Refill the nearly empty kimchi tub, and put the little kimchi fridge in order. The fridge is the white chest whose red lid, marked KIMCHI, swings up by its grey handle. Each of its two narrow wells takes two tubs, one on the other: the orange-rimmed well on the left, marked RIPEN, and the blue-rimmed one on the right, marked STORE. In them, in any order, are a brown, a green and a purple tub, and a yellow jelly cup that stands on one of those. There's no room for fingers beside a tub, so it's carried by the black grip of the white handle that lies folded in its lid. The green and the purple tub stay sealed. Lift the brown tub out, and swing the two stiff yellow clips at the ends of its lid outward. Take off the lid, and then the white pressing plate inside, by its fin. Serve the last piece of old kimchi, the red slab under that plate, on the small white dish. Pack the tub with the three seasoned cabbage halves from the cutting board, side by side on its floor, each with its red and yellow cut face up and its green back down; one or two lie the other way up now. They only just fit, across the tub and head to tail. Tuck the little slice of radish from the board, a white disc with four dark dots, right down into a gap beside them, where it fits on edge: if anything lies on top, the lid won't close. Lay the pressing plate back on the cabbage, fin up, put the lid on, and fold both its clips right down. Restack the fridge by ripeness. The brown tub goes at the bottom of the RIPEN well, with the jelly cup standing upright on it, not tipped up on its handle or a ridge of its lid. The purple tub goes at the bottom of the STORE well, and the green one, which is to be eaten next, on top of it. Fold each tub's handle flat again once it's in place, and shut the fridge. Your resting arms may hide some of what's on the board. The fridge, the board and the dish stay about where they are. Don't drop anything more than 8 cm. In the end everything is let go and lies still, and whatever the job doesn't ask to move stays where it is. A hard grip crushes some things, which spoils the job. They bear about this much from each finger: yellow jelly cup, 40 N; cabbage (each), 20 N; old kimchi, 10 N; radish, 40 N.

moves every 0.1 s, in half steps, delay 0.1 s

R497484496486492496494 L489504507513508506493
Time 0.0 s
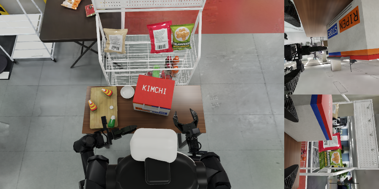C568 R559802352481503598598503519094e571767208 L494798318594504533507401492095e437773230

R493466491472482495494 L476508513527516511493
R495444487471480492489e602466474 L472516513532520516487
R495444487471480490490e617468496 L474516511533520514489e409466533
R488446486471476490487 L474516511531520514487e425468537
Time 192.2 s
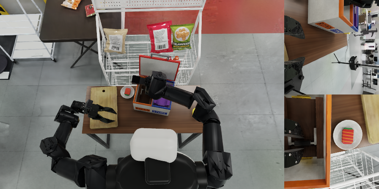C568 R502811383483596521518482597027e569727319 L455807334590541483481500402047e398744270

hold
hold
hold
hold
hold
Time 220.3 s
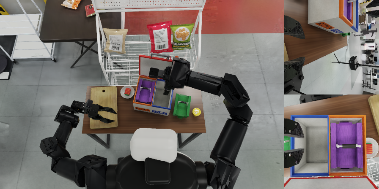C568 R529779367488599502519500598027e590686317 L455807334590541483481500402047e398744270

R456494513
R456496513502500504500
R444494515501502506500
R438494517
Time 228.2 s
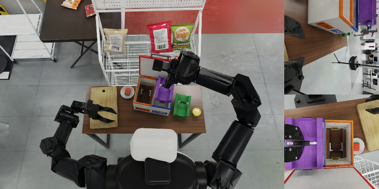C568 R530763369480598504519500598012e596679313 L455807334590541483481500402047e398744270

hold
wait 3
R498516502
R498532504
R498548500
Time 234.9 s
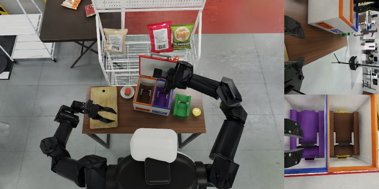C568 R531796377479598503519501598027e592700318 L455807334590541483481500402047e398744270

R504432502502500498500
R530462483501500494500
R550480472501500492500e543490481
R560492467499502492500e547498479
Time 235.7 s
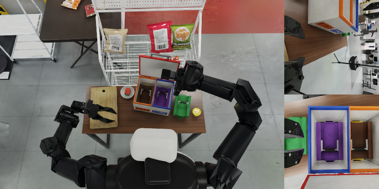C568 R548785367489599502519500598027e604692312 L455807334590541483481500402047e398744270

R546534473499500492500
R539536475499500492500
R526526481499500494500
R520524488499500494500
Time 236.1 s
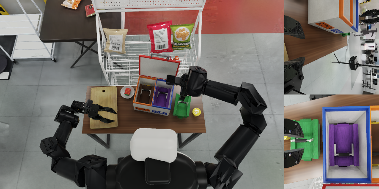C568 R557791362494600501520500598027e609693309 L455807334590541483481500402047e398744270

R515524492
R513524492498500496500
R511518493
R508514497
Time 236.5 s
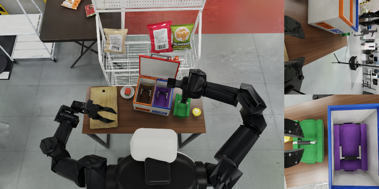C568 R560796360497600500520500598027e610694309 L455807334590541483481500402047e398744270

R508512497500500498500
R508512497
R508512497
R508512497500500498500
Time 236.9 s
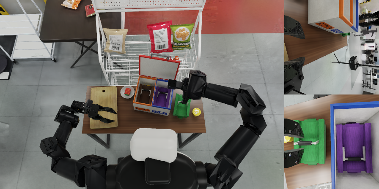C568 R562798359499600500520500598027e610696309 L455807334590541483481500402047e398744270

R504506498
hold
hold
hold
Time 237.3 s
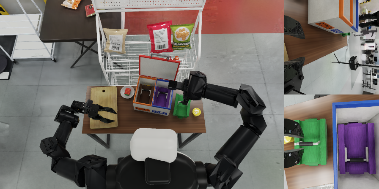C568 R563799358499600500520500598027e610696309 L455807334590541483481500402047e398744270

R500510498502498498500
R501518494
R499514490
R500512496
R500514500
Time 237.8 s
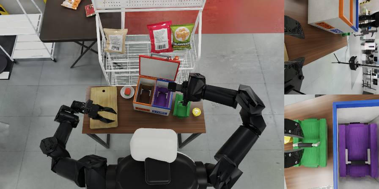C568 R563802357500600501519499598027e610698309 L455807334590541483481500402047e398744270

R500516502
R500510502
R500510502
R500512504
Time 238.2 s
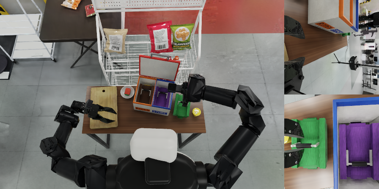C568 R563805357500600500519499598027e610699309 L455807334590541483481500402047e398744270

R498512502
R500506502500500500473
R500502502500500500473
R500500502500500500480
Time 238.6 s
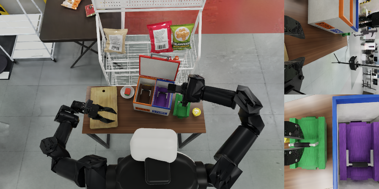C568 R563806357500600501519499598017e610700309 L455807334590541483481500402047e398744270

R498500500500500500488
R498500500500500500488
R500500500500500500488
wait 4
R498488500
R498478500
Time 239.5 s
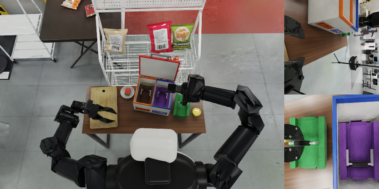C568 R563806357500600500519499598013e610699309 L455807334590541483481500402047e398744270

R500452504
R501430510
R500402514
R499384512
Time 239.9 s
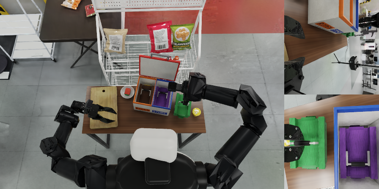C568 R563797356501600499519501598013e611694308 L455807334590541483481500402047e398744270

R498376514
R500376514
R490378517
R479380522
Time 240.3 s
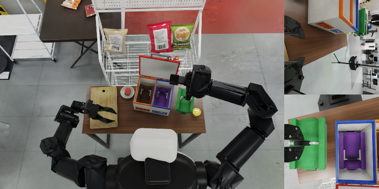C568 R562774356500600498519502598013e611682305 L455807334590541483481500402047e398744270

R456418529
R443452535
R434470530
R459478521
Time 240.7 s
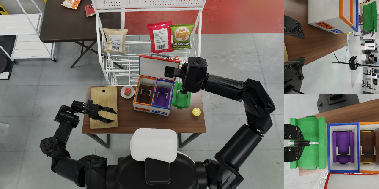C568 R554761360501600499519500598013e604675307 L455807334590541483481500402047e398744270

R457488523
R442496527
R432496528
R455494523e454488513
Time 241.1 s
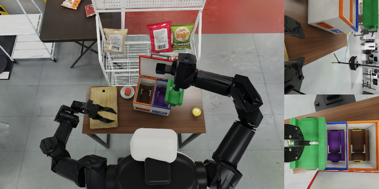C568 R543760364501600499519500598013e594675312 L455807334590541483481500402047e398744270

R465498520e461486507
R471496523
R472496519
R476498515
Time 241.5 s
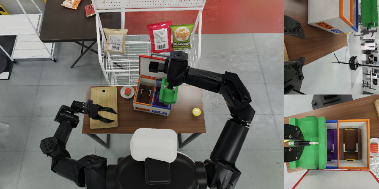C568 R536761366501600500519500598013e586674315 L455807334590541483481500402047e398744270

R478496513
R482496512
R483496510
R485496510e480488500
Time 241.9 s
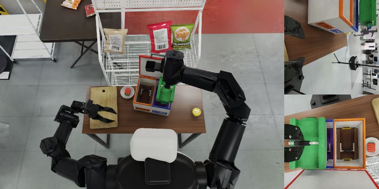C568 R532763368501600500519500598013e582675316 L455807334590541483481500402047e398744270

R484494512e480486500
R492490517
R497492512
R497492508
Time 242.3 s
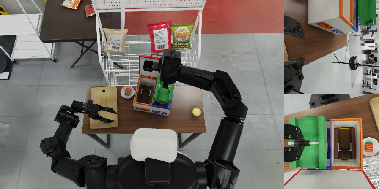C568 R529763368501600500519500598013e579674316 L455807334590541483481500402047e398744270

R499492506
R499492506
R499494506
R499494506
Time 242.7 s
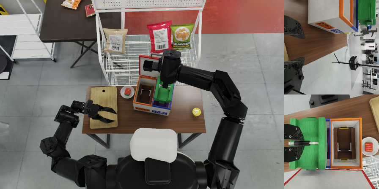C568 R529763369501600500519500598013e579674316 L455807334590541483481500402047e398744270

R499494506
R500494504
R500496504
hold
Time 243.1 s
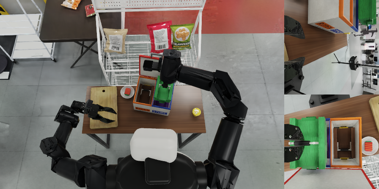C568 R529762369501600500519500598013e579674316 L455807334590541483481500402047e398744270

hold
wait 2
R500514498
R502528498498500500490
R503544494
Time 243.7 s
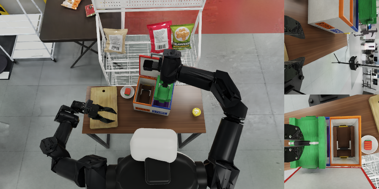C568 R529763370500600501519499598013e579674316 L455807334590541483481500402047e398744270

R502552496
R502554496
R500552496
R498550496
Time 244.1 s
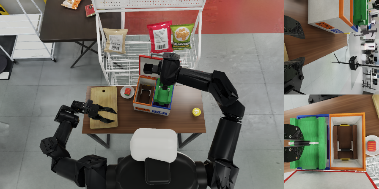C568 R530773370501600501519499598013e579680318 L455807334590541483481500402047e398744270

R499544494
R498534496
R498528496
R498524498
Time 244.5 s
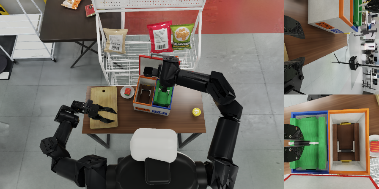C568 R530780370501600500519500598013e579684320 L455807334590541483481500402047e398744270

R498522496
R500518496
R498514496
R498514498
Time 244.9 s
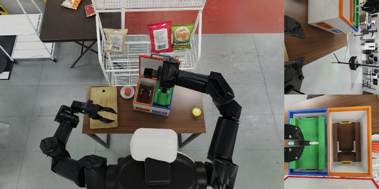C568 R530784369501600500519500598013e579686320 L455807334590541483481500402047e398744270

R498516498e496500500
R498516498e496500500
R502510498
R504504500
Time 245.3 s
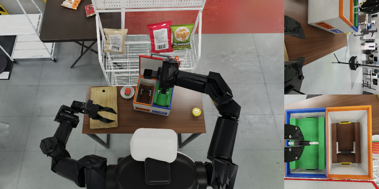C568 R529786369500600500519500598013e578687320 L455807334590541483481500402047e398744270

R502504498
R502504496
R502504496
R502504496
R502504496
R500504498
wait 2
R498506482
R494510467
R493520461
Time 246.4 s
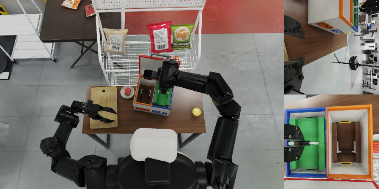C568 R529786368501600501519499598013e579687320 L455807334590541483481500402047e398744270

R494526465
R495524473
R498522486
R499518492
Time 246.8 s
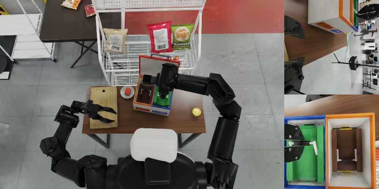C568 R528790362500600500519500598013e580690321 L455807334590541483481500402047e398744270

R499518494e496494500
R499516494e496492500
R502508498
R500510498
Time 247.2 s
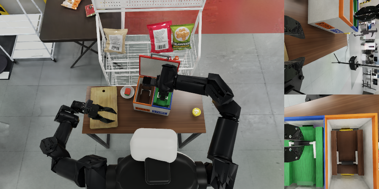C568 R528793361500600500519500598013e580690321 L455807334590541483481500402047e398744270

R500514498
R500512498
R500506498500500500516
R500504498500500500516
